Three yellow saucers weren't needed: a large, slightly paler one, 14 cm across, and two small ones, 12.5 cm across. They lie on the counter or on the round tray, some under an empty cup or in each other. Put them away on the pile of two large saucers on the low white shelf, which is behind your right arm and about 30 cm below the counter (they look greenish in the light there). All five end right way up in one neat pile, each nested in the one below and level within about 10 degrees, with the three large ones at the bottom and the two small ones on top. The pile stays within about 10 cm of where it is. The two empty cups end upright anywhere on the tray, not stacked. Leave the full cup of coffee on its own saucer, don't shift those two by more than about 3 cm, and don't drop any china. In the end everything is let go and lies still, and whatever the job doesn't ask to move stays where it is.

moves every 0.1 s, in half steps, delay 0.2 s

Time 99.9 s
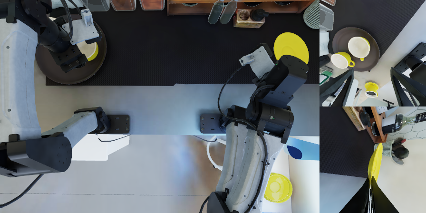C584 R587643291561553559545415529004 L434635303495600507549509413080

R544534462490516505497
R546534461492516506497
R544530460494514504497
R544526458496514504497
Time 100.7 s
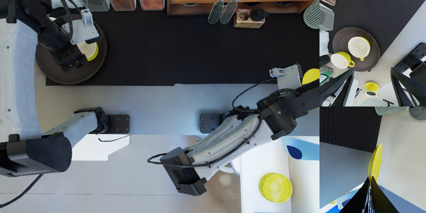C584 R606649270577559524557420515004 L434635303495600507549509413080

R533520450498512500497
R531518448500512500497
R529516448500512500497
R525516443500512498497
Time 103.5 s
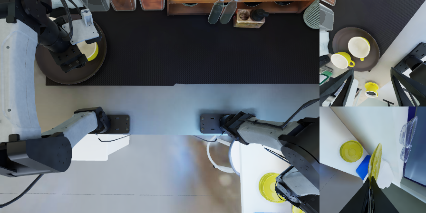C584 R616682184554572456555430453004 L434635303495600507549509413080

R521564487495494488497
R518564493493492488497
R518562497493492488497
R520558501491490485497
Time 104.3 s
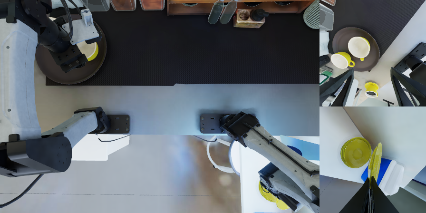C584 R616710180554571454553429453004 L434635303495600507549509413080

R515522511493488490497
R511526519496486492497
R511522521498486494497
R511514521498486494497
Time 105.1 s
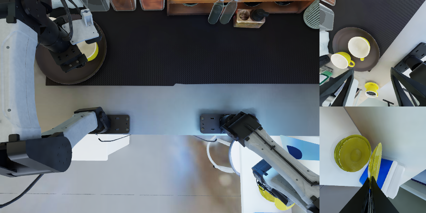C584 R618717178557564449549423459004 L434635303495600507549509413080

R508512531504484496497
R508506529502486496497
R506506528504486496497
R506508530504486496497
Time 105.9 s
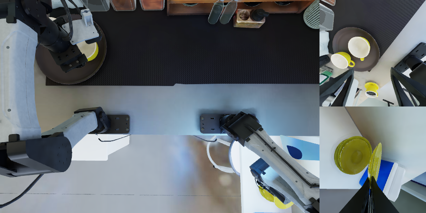C584 R619719179560563450549422461004 L434635303495600507549509413080

R502500508
hold
hold
hold
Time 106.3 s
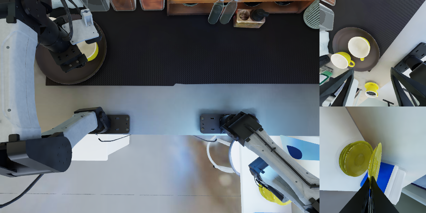C584 R619720181562563454550422462004 L434635303495600507549509413080

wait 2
R502510492500498500497
R507518484
R513532477500496500497
R516542473502494502497
R509546482504496502497
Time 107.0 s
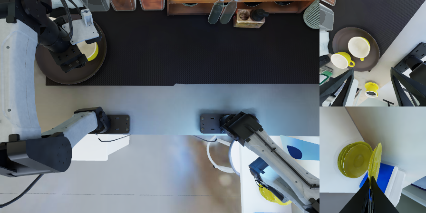C584 R621721180563562454550422463004 L434635303495600507549509413080

R498548492506498504497
R492542502506500504497
R490536503
R492522498
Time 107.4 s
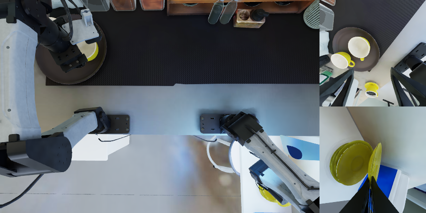C584 R623726178564562455551421465004 L434635303495600507549509413080

R496512494
R496506492500500500514
R494506494500500500510
R488512499500500500506
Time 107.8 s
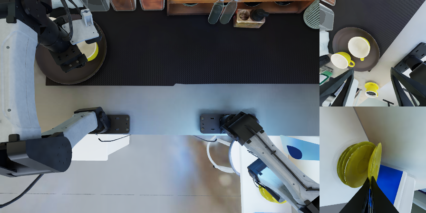C584 R623730179564563456552423464005 L434635303495600507549509413080

R482520505
R477526509
R477530511
R475524511
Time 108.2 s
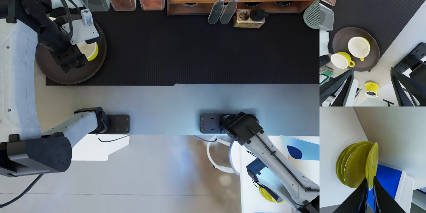C584 R622730179565562456551422465013 L434635303495600507549509413080

R473520513
R469514514
R465512516
R463510524506502504500
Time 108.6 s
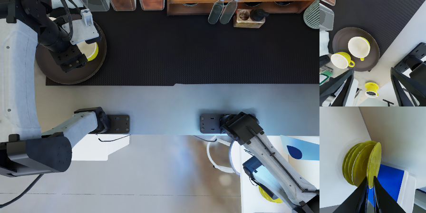C584 R620732180565561455551421466013 L434635303495600507549509413080

R463506524508502506500
R465484524511502511500
R467466520513500515500
R475446511511500515514
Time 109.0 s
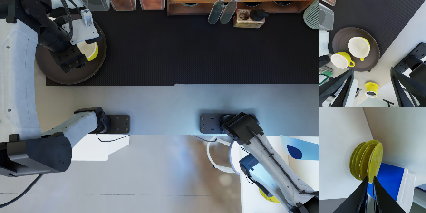C584 R615732183565562455551421465013 L434635303495600507549509413080

R484440501509502513514
R484458507511502513525
R479476515515502513518
R477486519515504513528
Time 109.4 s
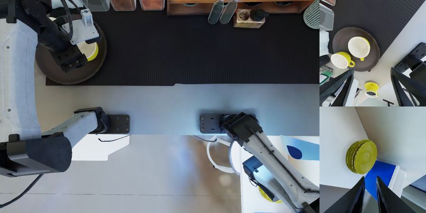C584 R614720183564563456553422466031 L434635303495600507549509413080

R479486517515504513519
R479488513513504511517
R481494509511504511508
R481506511511504511500
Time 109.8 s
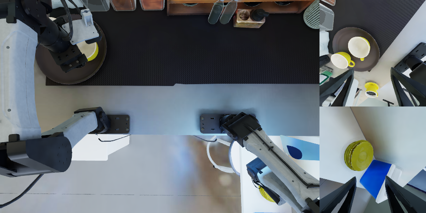C584 R614714184563565457554424465064 L434635303495600507549509413080

R481514513511504511500
R479516511511504511500
R482514507510504509500
R484512505510504509500
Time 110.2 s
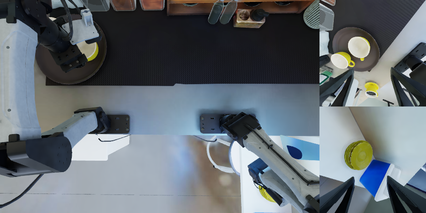C584 R613712184563566458555425464070 L434635303495600507549509413080

R486512505508504508500
R486510505508504508500
R488510503506502506500
R490508503504502504500
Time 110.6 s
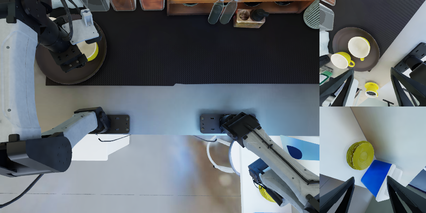C584 R613712185561567459556426462070 L434635303495600507549509413080

R494506502
hold
hold
hold
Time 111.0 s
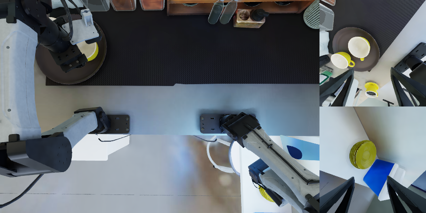C584 R611713185559570460557428460070 L434635303495600507549509413080

hold
hold
hold
hold
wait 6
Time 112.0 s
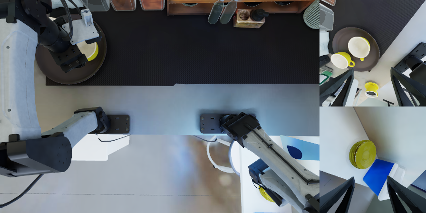C584 R611713185559569459557428460070 L434635303495600507549509413080

done
